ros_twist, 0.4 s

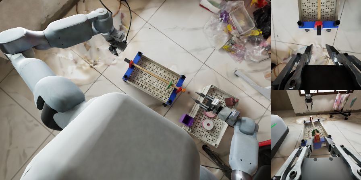R 379 -226 258, 14 91 -39, 99 -15 1, 39. L 374 311 250, 1 -18 -98, -100 -3 0, 45. Camera 91 18 1181, 14 8 -99, 52 -85 0

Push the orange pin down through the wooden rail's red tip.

right_twist: {linear: {x: -0.003, y: -0.020, z: 0.020}, angular: {x: 0.01, y: 0.00, z: 0.00}}
right_gripper: {position: 0.040}
left_twist: {linear: {x: -0.001, y: -0.003, z: -0.002}, angular: {x: 0.00, y: 0.00, z: -0.01}}
left_gripper: {position: 0.045}
